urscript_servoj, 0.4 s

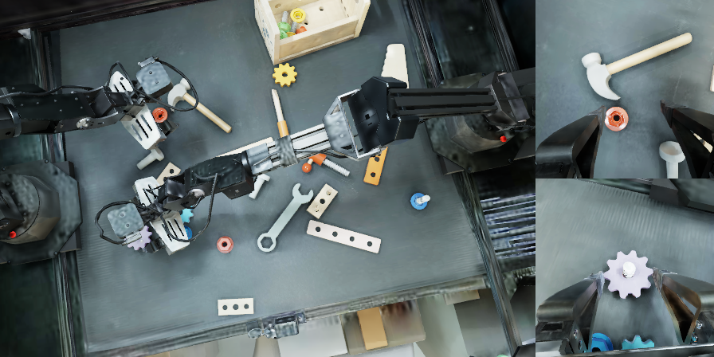R joints 3 58 -41 25 26 -31, -91 255 30, -24 71 -66, 95 32 0, 53. L joints 24 -7 52 4 13 -3, 142 159 59, 22 -47 -86, -92 -38 -3, 59. Camera -191 1 862, 19 -3 -98, -20 -98 -1
servoj([0.0592, 1.0118, -0.7116, 0.4301, 0.4604, -0.5484]) # right
rq_move(26) # right
servoj([0.4176, -0.1186, 0.9109, 0.0757, 0.2330, -0.0440]) # left
rq_move(0) # left

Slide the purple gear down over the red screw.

servoj([0.0592, 1.0158, -0.7070, 0.4315, 0.4586, -0.5489]) # right
rq_move(72) # right
